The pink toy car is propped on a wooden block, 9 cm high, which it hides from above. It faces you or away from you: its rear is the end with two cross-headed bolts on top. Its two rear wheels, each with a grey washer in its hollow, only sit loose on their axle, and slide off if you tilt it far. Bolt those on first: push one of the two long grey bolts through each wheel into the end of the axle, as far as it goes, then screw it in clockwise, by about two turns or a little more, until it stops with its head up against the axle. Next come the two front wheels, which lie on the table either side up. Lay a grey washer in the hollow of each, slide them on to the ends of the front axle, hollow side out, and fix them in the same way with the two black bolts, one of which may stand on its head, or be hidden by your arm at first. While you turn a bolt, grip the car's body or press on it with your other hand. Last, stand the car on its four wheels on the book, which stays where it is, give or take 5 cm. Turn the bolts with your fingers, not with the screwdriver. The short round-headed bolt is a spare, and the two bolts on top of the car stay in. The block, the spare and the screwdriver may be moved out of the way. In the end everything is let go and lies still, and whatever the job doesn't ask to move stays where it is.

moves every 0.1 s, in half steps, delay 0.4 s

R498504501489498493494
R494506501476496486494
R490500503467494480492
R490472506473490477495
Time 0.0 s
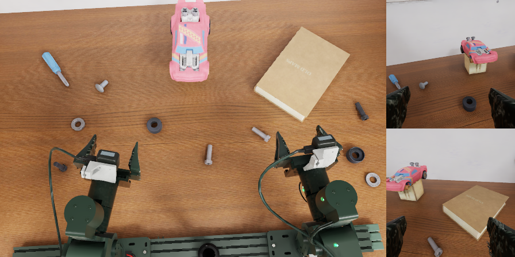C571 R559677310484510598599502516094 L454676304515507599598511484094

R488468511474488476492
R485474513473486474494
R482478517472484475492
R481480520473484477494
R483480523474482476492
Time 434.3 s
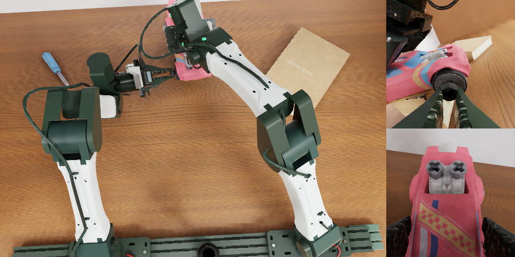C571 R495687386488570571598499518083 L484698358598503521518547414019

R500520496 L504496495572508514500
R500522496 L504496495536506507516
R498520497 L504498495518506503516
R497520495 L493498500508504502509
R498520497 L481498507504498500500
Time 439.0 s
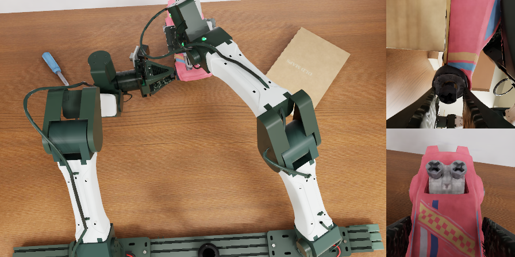C571 R495687386488570571598499518083 L484697358598502519501400506034

R498520497 L505502501500500500480
R500520496 L504506500497500499490
R499522494 L503506501
R499522494 L500506500545500511500
R499522494 L498506501593500520500
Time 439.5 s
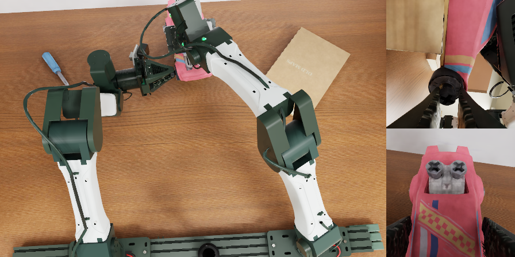C571 R495687386487569571598499518082 L484696359598501520500400509019

R499522494 L498504501633500527506
R498522497 L498502501654502531500
R500522496 L500504500660502533500
R499522494 L500504500665502534500
R499522494 L500504500668502535500
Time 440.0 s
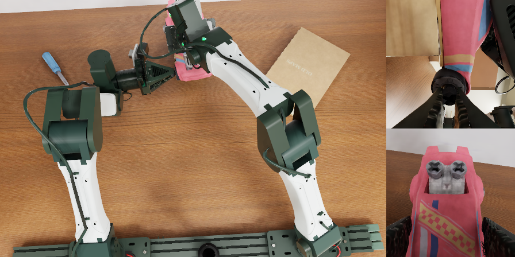C571 R495687386488570571598499518082 L484697359598502520504401489018

R500522496 L500506500671502535500
R500522496 L500506500671502535500
R500522496 L498506501671502535500
R500522496 L499504503670502534500
R500522496 L499504503670502534500
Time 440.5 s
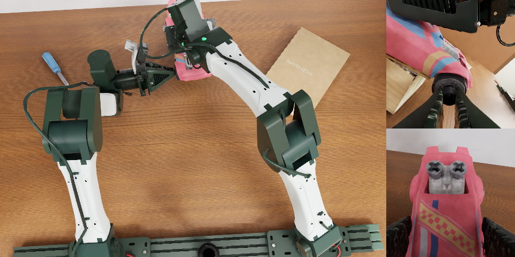C571 R495687386488570571598499518082 L484696359598502519518453414018

R500522496 L499504503668500535500
R499522494 L499504503670500534500
R500522496 L499504503670500534500
R499522494 L499506503670500534500
R499522494495500499490 L498508504623498526500
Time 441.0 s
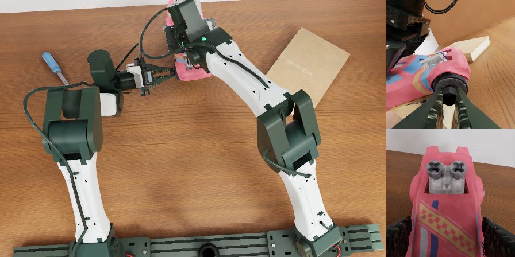C571 R495687386488570571598499518082 L484697358598502518515551415018

R499524494494500497490 L499508505579498517500
R499524494494500497490 L500508504540496509516
R499522494495500499490 L500506504519496505516
R500522496 L491506505511496503510
R500522496 L482506506505494501500
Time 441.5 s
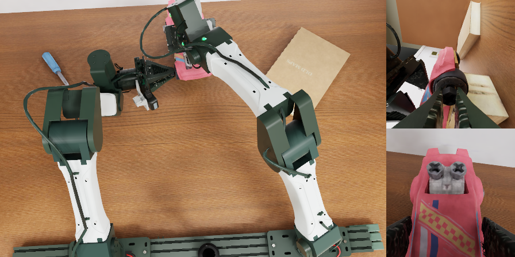C571 R495687386488569571598499518082 L484697358598503518500599489018

R500522496 L480504505
R500522496 L475504505500494500500
R500522496 L479504503
R500522496 L487504501455496489500
R500522496 L495504499412498479500
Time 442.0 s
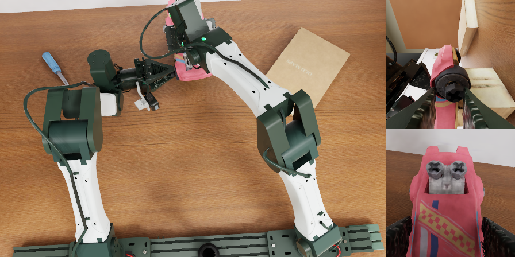C571 R495687386488570571598499518082 L484697359598503521497600502034

R500522496 L497504499374496469500
R498522497 L497504499354496464500
R500522496 L496504498345496463500
R500522496 L496508498339496461500
R500522496 L498506497339498461500
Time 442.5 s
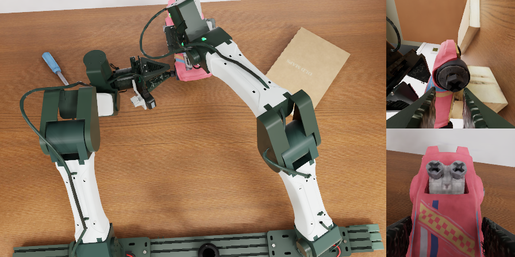C571 R495687386488570571598499518082 L481697360597503523501598482034

R500522496 L498504497338498460500
R499524494494500497490 L500502496338498460500
R499524494494500497504 L500502496338498460500
R498526492494500497500 L501504497338498460500
R498526492494498497500 L500504500339496461500
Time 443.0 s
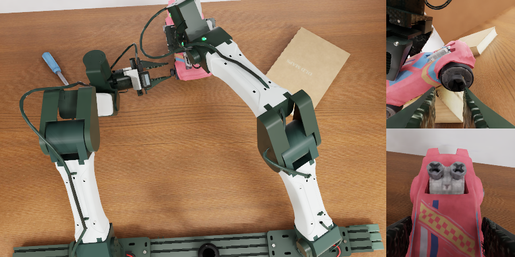C571 R495686386488569571598499518082 L481697360597503523520545413034

R498526492494498497500 L499506503337494462500
R497528490493498495500 L499508505338492464500
R497528490493498495500 L498508508337490465500
R497524495 L499506503337494462500
R497524495 L504502500385498472500
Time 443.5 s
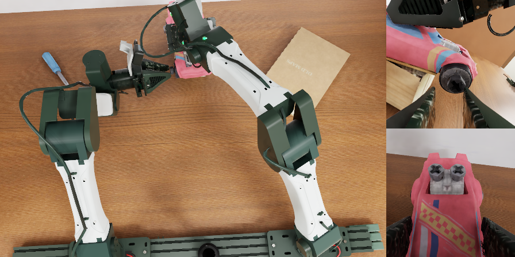C571 R495686387487569572599500517081 L481696359598502520518450415034

R498524497 L510502497427500482500
R498524497 L513504495463502491500
R498524497 L515506494479504496500
R498524497 L520506491489506497500
R498524497 L520504491493504500500
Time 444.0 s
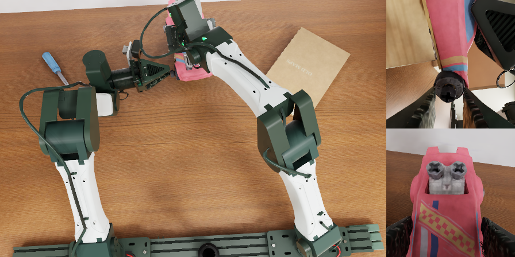C571 R495686386488570571598499518080 L481696360597502523505401485034

R498524497 L515504494495504499500
R498524497 L509504495
R498524497 L507502496
R498524497 L507504496
R498524497 L507504496
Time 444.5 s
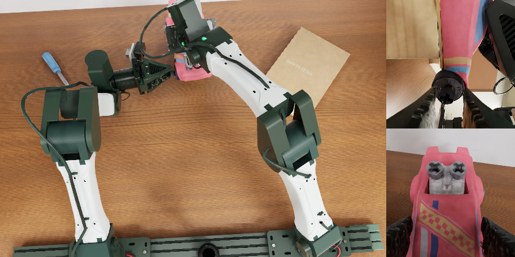C571 R495686386488570571598499518080 L483697360598502522503400498034

R498524497 L507504496
R498524497 L505506497
R498524497 L502506496
R498524497 L501506497
R498524497 L499506498
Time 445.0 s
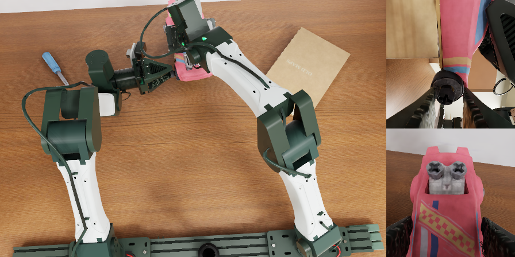C571 R495686386488570571598499518080 L483696360598502521502400497034

R498524497 L499506498
R498524497 L501506497
R498524497 L499506498537500509500
R498524497 L499506498577502518500
R498524497 L503508494568504514500
R498524497 L504508491544506509500
R498524497 L504508491521504504500
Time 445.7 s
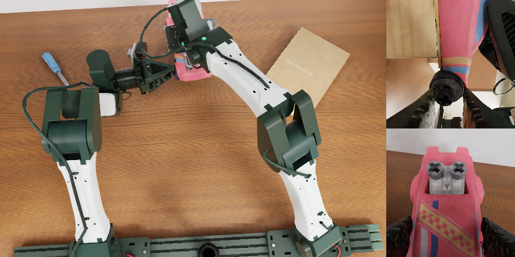C571 R495686386488570571598499518080 L483696360598502521502400496034

R498524497 L504510491508504502500
R498524497 L505508493505504501479
R498524497 L505508493503504501479
R498524497 L505508493503504501490
R498524497 L505508493
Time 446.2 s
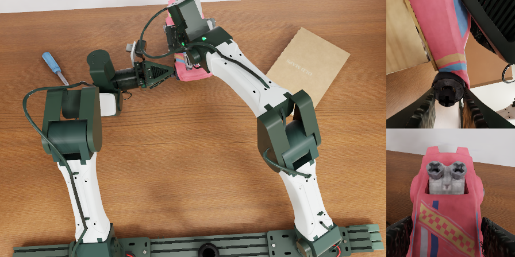C571 R495686386488570571598499518080 L484696359598502521508405469034

R498524497 L505508493544504509500
R498524497 L505508493584506518500
R498524497 L505508493618506524506
R498524497 L503508494638506527500
R498524497 L504508495646504529500
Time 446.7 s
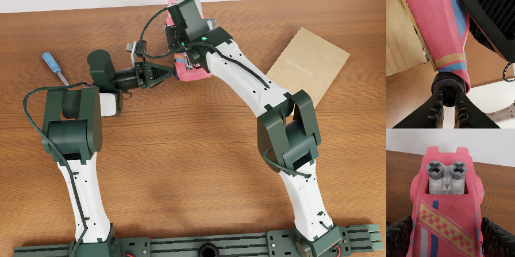C571 R495686386488570571598499518080 L484696359598502521509407465018

R498524497 L504510495649504530500
R498524497 L504510495651504530500
R498524497 L502510496653504529500
R498524497 L502510496653504529500
R498524497 L503510498651502530500
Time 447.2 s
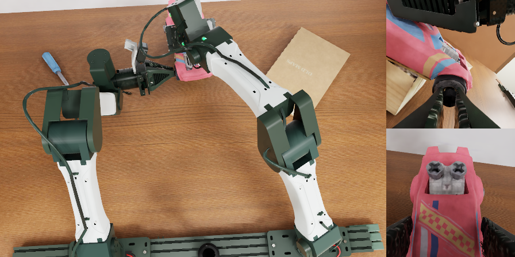C571 R495686386488570571598499518080 L484696359598502519518455413018

R498524497 L502512499653502529500
R498524497 L500510500653500529500
R498524497 L501510502653500529500
R498524497 L499510503653498529500
R497524495 L500510504653498529500
